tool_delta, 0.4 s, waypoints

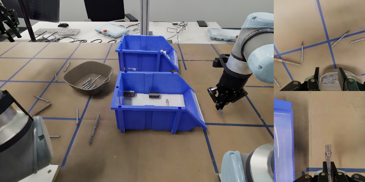R 306 442 401, 0 100 0, 100 0 -3, 8. L -508 254 626, 23 97 -2, 31 -6 95, 34. Camera 508, -1 67 74, 100 2 0

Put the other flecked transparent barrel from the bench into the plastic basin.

R592439434500500509492 L500500500500500500499
